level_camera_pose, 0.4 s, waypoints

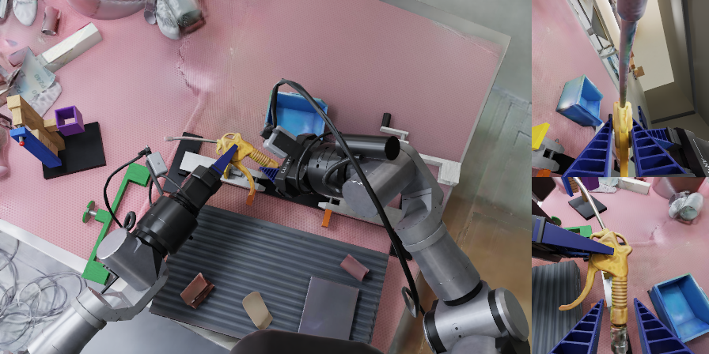R 5 915 342, -66 66 37, 45 -5 89, 40. L -68 911 361, 53 12 84, 36 -93 -10, 23. Camera 1105, 0 95 32, 100 0 0
R501729336434566537545495589040 L483728340553512584536407490023

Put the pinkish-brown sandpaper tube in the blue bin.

R512725328440572535547497588040 L482727340552510585538408488000
